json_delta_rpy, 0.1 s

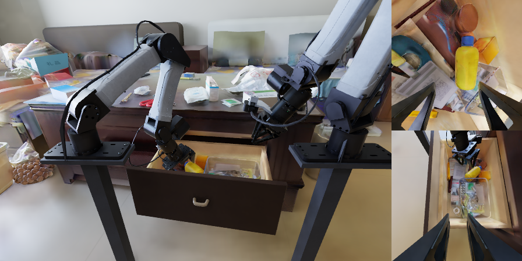R 144 -145 494, 7 56 -82, 99 -13 0, 33. L 236 102 301, 33 -29 -90, 57 -69 44, 77. Camera -408 1 801, 89 7 -45, 6 -100 -3

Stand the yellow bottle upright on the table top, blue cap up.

{"right": {"grip": 0.34}, "left": {"rotation": {"roll": 0.2, "pitch": 0.0, "yaw": -0.2}}}
